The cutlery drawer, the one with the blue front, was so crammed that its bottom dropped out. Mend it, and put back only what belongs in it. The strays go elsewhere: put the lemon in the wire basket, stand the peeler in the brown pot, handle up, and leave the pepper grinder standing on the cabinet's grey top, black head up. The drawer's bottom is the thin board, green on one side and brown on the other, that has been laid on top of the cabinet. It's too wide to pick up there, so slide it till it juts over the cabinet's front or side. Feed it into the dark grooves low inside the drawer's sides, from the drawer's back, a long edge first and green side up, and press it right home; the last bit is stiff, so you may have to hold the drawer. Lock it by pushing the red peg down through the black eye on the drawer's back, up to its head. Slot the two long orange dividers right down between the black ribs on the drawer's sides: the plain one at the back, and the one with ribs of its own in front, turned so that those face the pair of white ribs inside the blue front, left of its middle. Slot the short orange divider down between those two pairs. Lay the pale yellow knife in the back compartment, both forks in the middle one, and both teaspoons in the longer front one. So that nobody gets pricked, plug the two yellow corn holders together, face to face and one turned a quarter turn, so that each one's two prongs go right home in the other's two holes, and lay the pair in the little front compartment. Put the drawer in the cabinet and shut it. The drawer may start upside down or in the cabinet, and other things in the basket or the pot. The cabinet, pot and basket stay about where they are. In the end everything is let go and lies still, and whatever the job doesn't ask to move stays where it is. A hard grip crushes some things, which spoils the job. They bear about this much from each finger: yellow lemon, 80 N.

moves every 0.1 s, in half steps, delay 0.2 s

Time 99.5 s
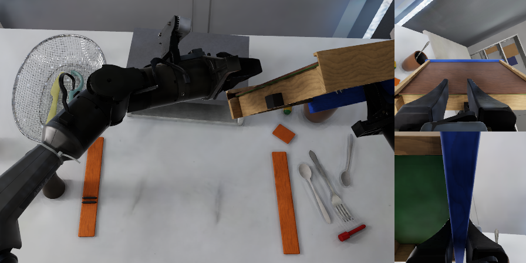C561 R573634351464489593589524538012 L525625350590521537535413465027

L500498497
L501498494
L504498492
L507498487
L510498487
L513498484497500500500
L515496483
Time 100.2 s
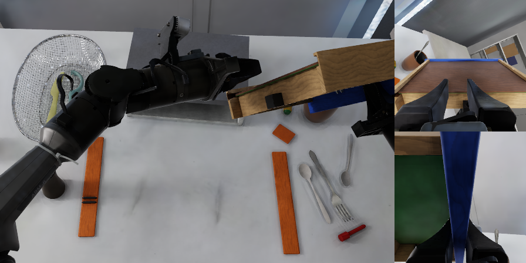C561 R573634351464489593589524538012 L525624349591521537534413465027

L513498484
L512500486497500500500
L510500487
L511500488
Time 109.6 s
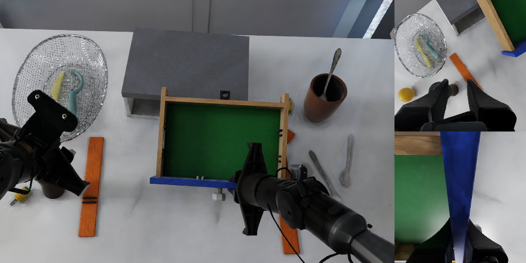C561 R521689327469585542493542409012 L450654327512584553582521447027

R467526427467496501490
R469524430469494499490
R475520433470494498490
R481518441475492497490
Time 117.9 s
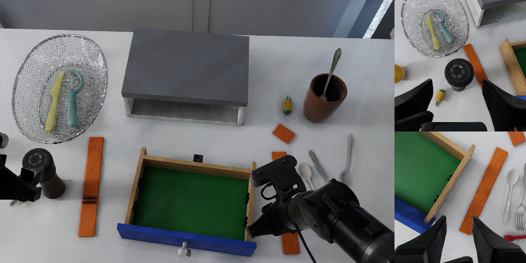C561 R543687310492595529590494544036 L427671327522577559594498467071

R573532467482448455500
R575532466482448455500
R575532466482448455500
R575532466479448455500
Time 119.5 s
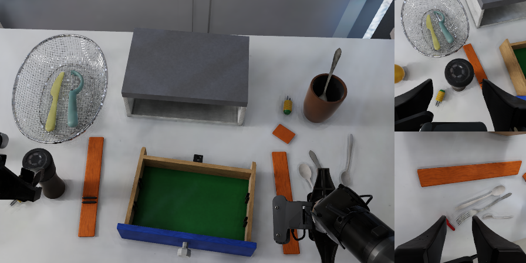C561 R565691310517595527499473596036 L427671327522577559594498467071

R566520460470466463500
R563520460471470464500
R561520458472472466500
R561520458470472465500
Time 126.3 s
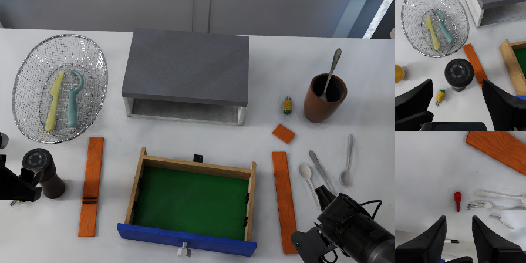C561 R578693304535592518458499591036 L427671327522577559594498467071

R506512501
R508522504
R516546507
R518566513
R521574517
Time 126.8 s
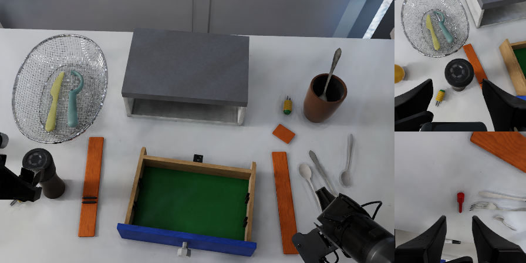C561 R580695304537592516458502591036 L427671327522577559594498467071

R519576518
R515562516
R513550513
R506532511
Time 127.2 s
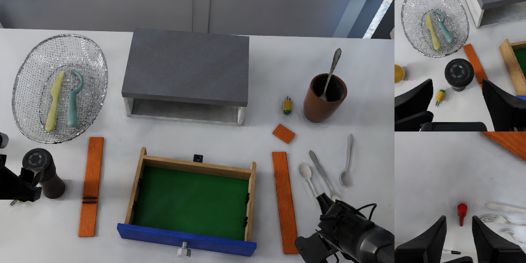C561 R583707305537592515457502590036 L427671327522577559594498467071

R503522507
R499512506
R498508501
R497508500501502502464
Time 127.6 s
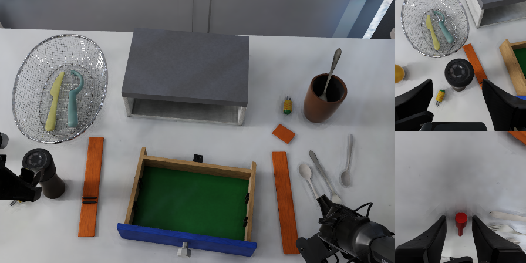C561 R585712307537591517457501590036 L427671327522577559594498467071

R496508498500502503464
R497508497500502503479
R498508494500502503487
R498508494500502503487
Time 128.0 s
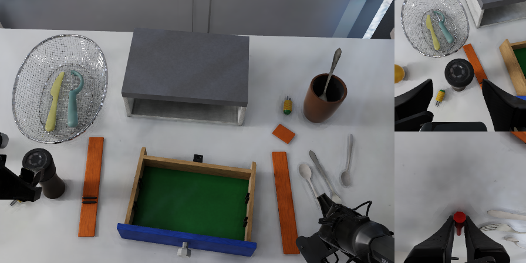C561 R585712308537591518457500590014 L427671327522577559594498467071

R498508494500502503487
R496494495
R495480494
R493454498503504503490
R492428506507504505490
R482428532516506507490
R474436551524508511490
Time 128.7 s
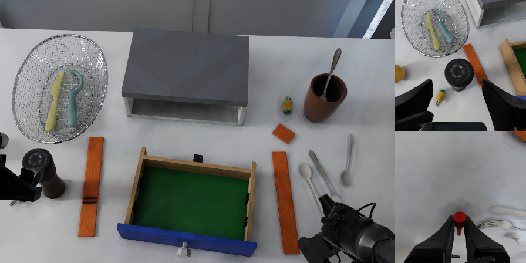C561 R586708306537591517457501590014 L427671327522577559594498467071

R468454572534510517490
R461464583540514522490
R465476569535510521490
R460476575536508522490
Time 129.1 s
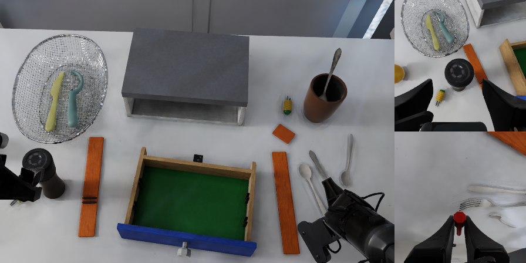C561 R583700313534591525461490592014 L427671327522577559594498467071

R455478582536508525490
R462480571532508523490
R456478573531508526490
R453474576534508529490
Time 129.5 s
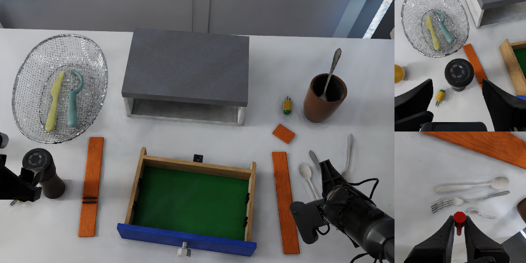C561 R578698323527588538467471590014 L427671327522577559594498467071

R459476564528506526490
R451474567529506530490
R447470571530506535490
R454474560527506530490
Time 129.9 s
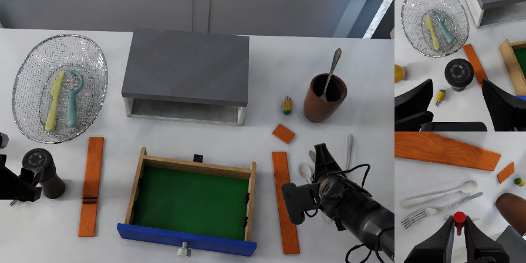C561 R572697332518585550475455586014 L427671327522577559594498467071

R446470561525504534490
R438468563526504538490
R446470554521502532490
R440466553520502538490
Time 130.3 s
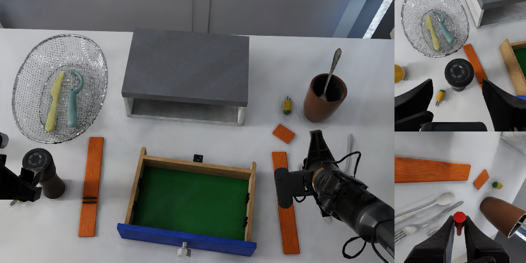C561 R565695340507580559485442580014 L427671327522577559594498467071

R431464555518500542490
R443470543516500536490
R437466543514500540490
R430464543513500548490
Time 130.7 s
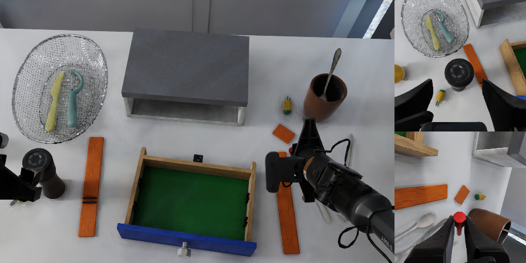C561 R557692347494575566496434575014 L427671327522577559594498467071

R417460544511498555490
R410456541509496559490
R408458533502494560490
R408458525498490558490
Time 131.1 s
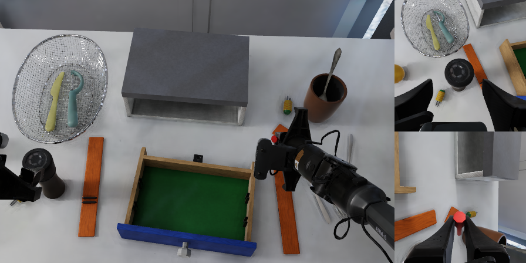C561 R547690353478569569511431572014 L427671327522577559594498467071

R410462516493490555490
R412464509488490556490
R416466501484488554490
R418468494481486553490
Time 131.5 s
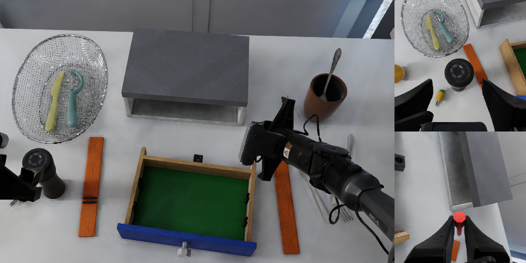C561 R533686356457561566527438574014 L427671327522577559594498467071

R423468487478486549490
R427470482474486547490
R430472477470484542490
R433474471467484542490
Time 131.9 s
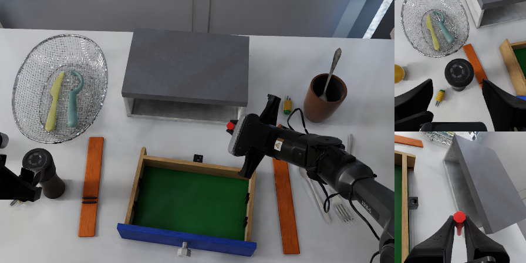C561 R521684355438555556536456582014 L427671327522577559594498467071

R442478467465484536490
R451480468467486532490
R464480475473488524490
R471484480477490519490
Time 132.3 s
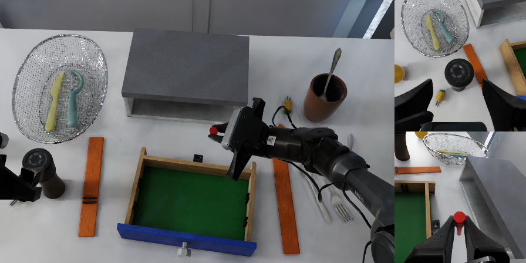C561 R512683350425551541535479591014 L427671327522577559594498467071

R477486480480492516490
R479488483481492515490
R483492488487494513490
R488496494493496511490
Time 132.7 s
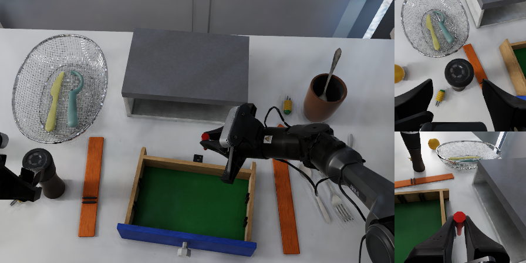C561 R508683346419550531532495594014 L427671327522577559594498467071

R492498496496498508490
R492496499498498507490
R493494501499498508490
R493490501499498508490
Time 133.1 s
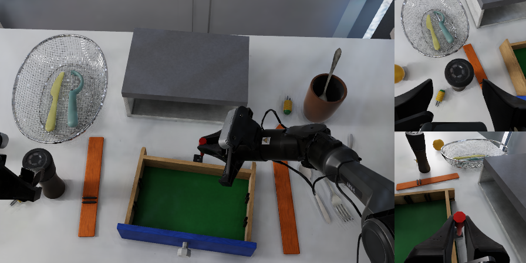C561 R507686345418550527531500595014 L427671327522577559594498467071

R493486501501500507490
R493484501501500507490
R493482501501500507490
R494484499501500507490
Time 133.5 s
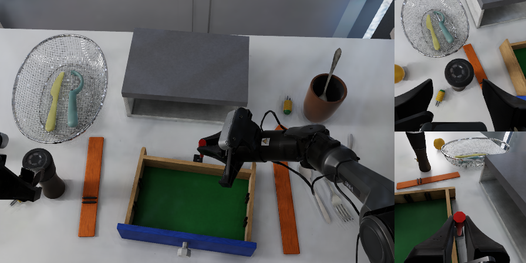C561 R507687345417550526530500595014 L427671327522577559594498467071

R494484499501500507490
R494484499501500507490
R494484499499500506490
R494484499499500506490
R494486499499500506490
R494486499
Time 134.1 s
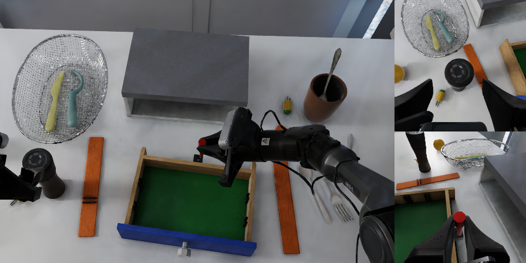C561 R507686345417549526530500595014 L427671327522577559594498467071

R494486499
R494486499
R494486499
R497488500
R498490501
R498492501
R500494503
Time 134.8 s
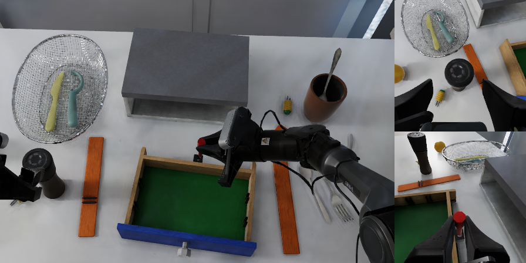C561 R506686345416548526530501595014 L427671327522577559594498467071

R500494503
R500494503
R500494503
R500494503
R500494503
R500494503
R501494502
R500496503
R498498501499500498490
R497500503497502497490
R497504503495502494490
R496510501495500491490
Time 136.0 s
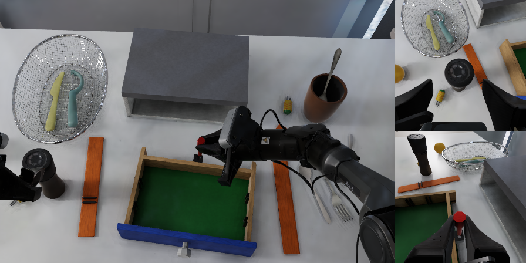C561 R506685345416547526530502595014 L427671327522577559594498467071

R496514501497500490490
R497518500498500491490
R500520500499500493490
R500520500
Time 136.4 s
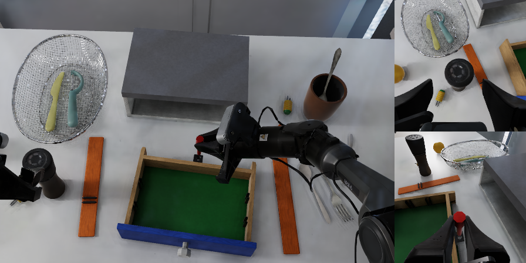C561 R506685345417549525531504595014 L427671327522577559594498467071

R500520500
R500520500
R499518498
R499516498
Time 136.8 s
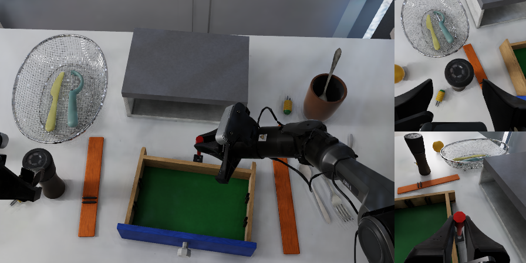C561 R506685345417550526532504595014 L427671327522577559594498467071

R500516500
R500516500
R500516500
R502516499
R502516499
R502514499
R500512497
R500512497
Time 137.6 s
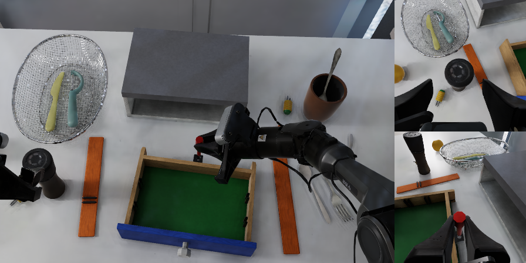C561 R506686346418550526532504595014 L427671327522577559594498467071

R500512497
R500510497
R500510497
R500510497
R500508497
R500508497
R500508497
R502508499
R500508497
R502508499
R502506499
R502506499
R502506499
R502506499
R502508499
R502508499
R502512499
R502514499503498500490
R502516499
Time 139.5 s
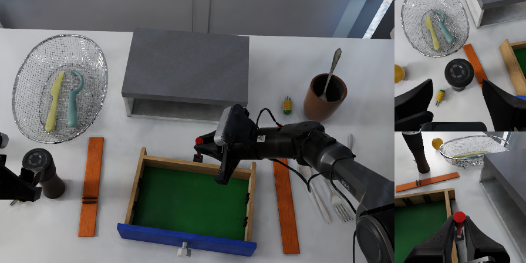C561 R506687346418551525532504595014 L427671327522577559594498467071

R500516497
R502516496
R502516496498500504490
R502518496
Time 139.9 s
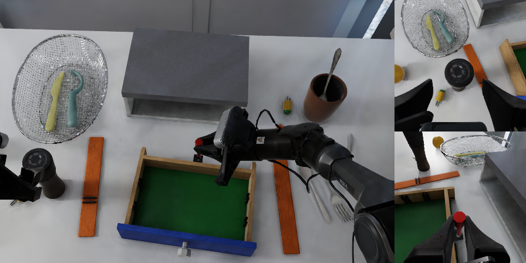C561 R505688346418551525530502595014 L427671327522577559594498467071

R502520496
R502520496
R503520497
R504522499
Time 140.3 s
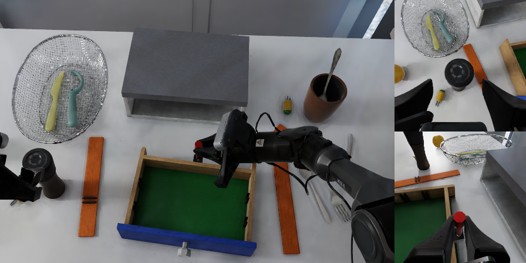C561 R505691345417550525530502595014 L427671327522577559594498467071

R503520497
R503520497500502503490
R504518499
R504520499
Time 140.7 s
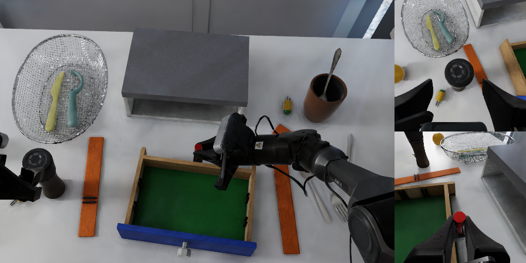C561 R505693345417550525530502595014 L427671327522577559594498467071

R503520497
R503518497
R503518497
R503520497
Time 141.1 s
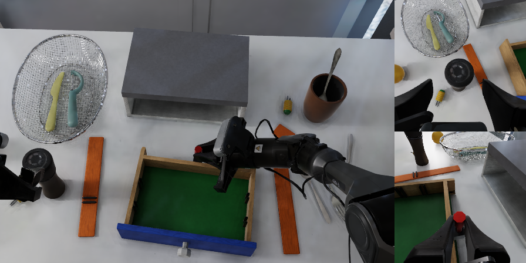C561 R505696345417550525530502595014 L427671327522577559594498467071

R503520497
R503520497
R503520497
R503518497
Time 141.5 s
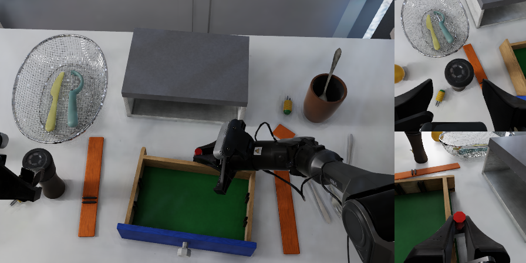C561 R505699345417549526530502595014 L427671327522577559594498467071

R503518497
R503520497498500504490
R503518497
R503520497
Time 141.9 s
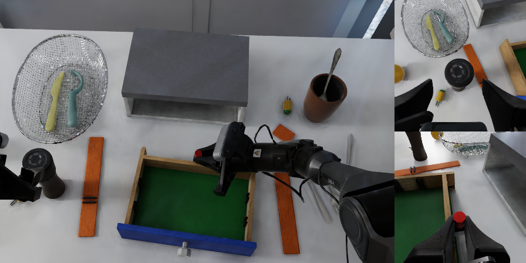C561 R505701345417549525530501595014 L427671327522577559594498467071

R500500500500500500490
hold
hold
hold
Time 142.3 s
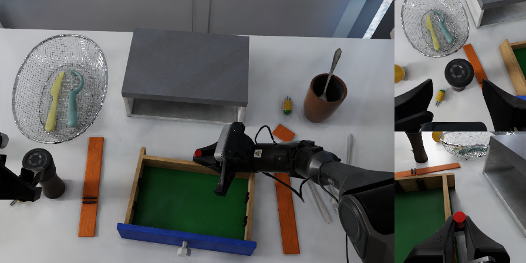C561 R505701346416547525530502596014 L427671327522577559594498467071

R500502500500500500514 L502508506500500500512
R500502500500500500514 L504516512500500500512
R500502500500500500511 L508538522500498500506
L512558531
L513572533
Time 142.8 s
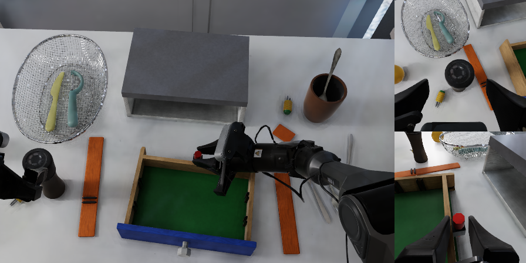C561 R505701346416547525530502595026 L427672328522577559594498467082

L513576533
R507490497 L511562527
R516478495 L508550519
R531454493500502500500 L506536511
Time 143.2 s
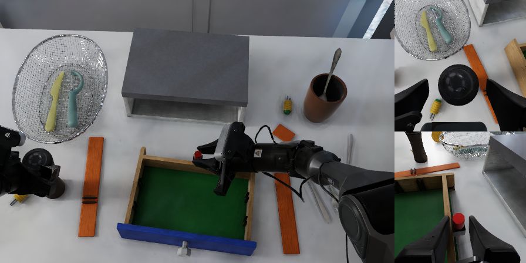C561 R505701346416547525530502595027 L429682334523577559595497468082

R543430493502504499500 L504528505
R536438494 L503520500
R533442507506508501500 L502514496
R536444520510512500500 L502512493
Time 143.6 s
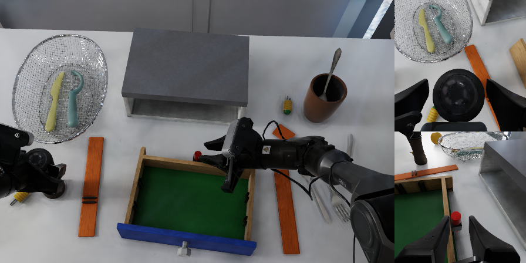C561 R510695346417548527531501595027 L430686337522577560595498468082

R539444543514524499500 L502512493497502500460
R542450561517532496500 L502512493497502500460
R531464552513526497500 L502512493497500500460
R535464559513530497500 L502512493497500500460
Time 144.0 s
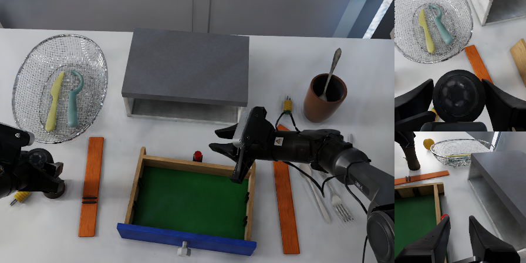C561 R514687350419547536538495592027 L430687337522576561595498468059

R539456568517534496500 L502512493497500500460
R536458561517530496500 L501512492496500498460
R542454561516532495500 L501512492
R548454564515536496500 L501512492
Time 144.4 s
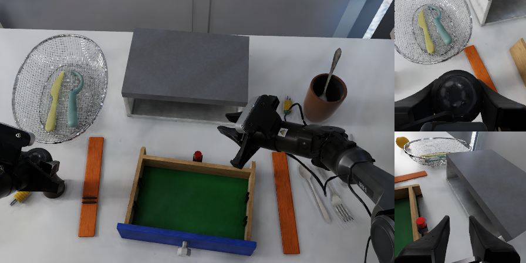C561 R519684359428547551553489584027 L430687337522576561594499467050

R538458551513530497500 L502512493
R547458549512534496500 L502512493
R555456553511538494500 L501512494
R543462540509528495500 L499512493
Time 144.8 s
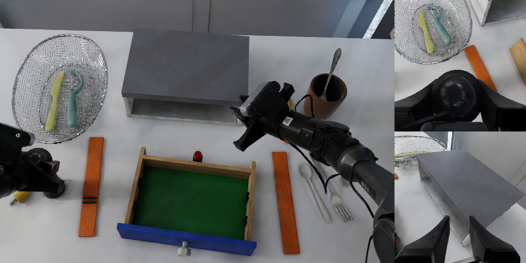C561 R526681368440546565566483573027 L430687337522576561594499467050

R550464537507532497527 L499498493
R557466536505536496527 L501486492
R572468535501544494515 L505458496
R576470531496546495500 L510430502
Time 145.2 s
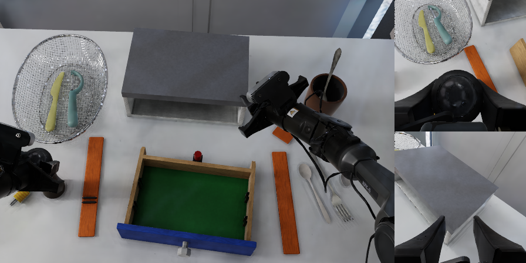C561 R533679374455547576578479559045 L430687337522577560594498467050

R553474519497532497500 L508436507
R546480509496528498500 L519436521
R547484504493528498500 L535438531504500502490
R542484502493526498500 L536440532
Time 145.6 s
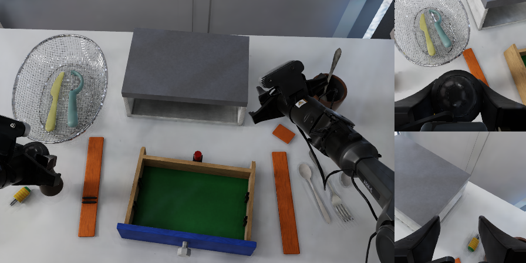C561 R544678378475551582588477541054 L431679337523578558594496467050

R540488496492526499500 L541446541
R537490491490526500500 L546450548504498499490
R537494488487526500500 L555450556
R527488492493518501500 L538464541
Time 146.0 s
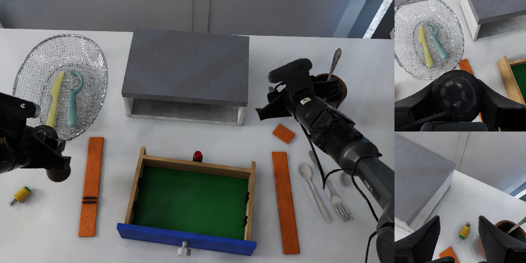C561 R550679378488557581593477529054 L437671342523578559594497467050

R523492487490516500500 L539466543
R519496482488516502500 L544464549504498499490
R524500478483518501500 L555456559506498498490
R517494483488514502500 L541462544507498499490
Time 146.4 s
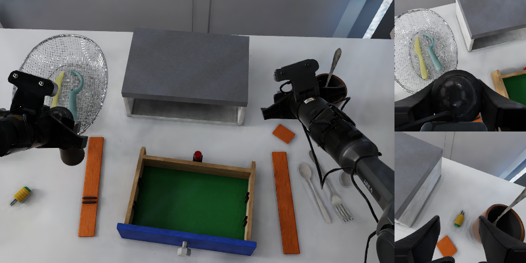C561 R555682376498564577596479520054 L445667349523578558594497467050

R514496479487512503500 L541462544507500499490
R512500473484514503500 L547462549507500499490
R512504467481514502500 L556456560507500499490
R507498477487510503500 L542462546507498499490
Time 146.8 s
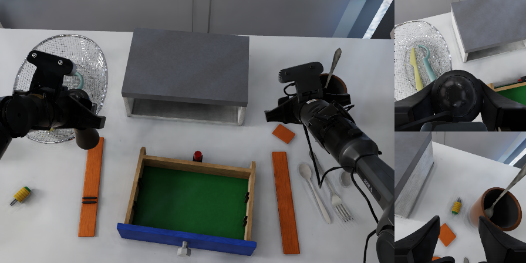C561 R558684372504572570597481513054 L452663357523578559594497467050

R504498473487510503500 L542464546507498499490
R501500469484510505500 L548464551507498499490
R500504462479512506500 L559458561507500499490
R499498473485508504500 L543464545509500498490
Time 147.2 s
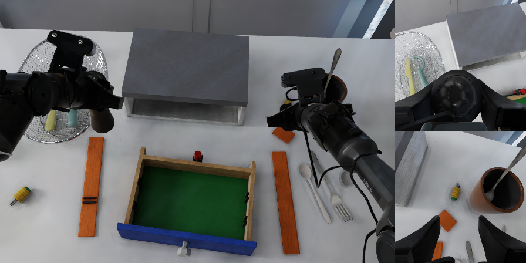C561 R560688367508579561598484508054 L459660365523577559595497468050

R496498470484506505500 L543464545509500498490
R494500464482506507500 L548464551509500498490
R489504455476506509500 L560460562509498498490
R492498468485504507500 L545464543509498498490
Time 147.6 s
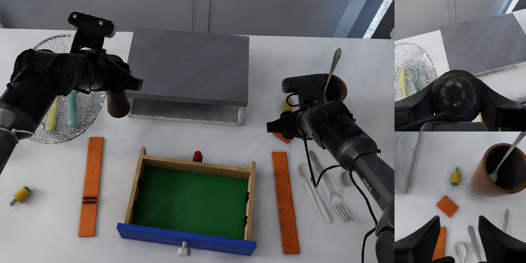C561 R560690361510586550599486504054 L467657373523577559594496467050

R486498463482504507500 L545466543509498498490
R485498458481504508500 L546466545507500499490
R482498455478504510500 L549464548509500498490
R485494468485502507500 L535468534509500498490
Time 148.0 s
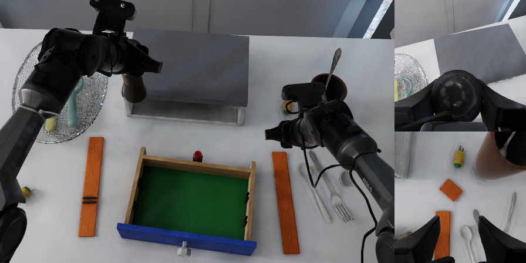C561 R559693354508592538600490502054 L475655381523577560595496468050

R485492471488500507500 L528470526509500498490
R485492471488500507500 L524470524509500498490
R485492471486500508500 L524468524509498498490
R484492474488500507500 L522470521509498498490
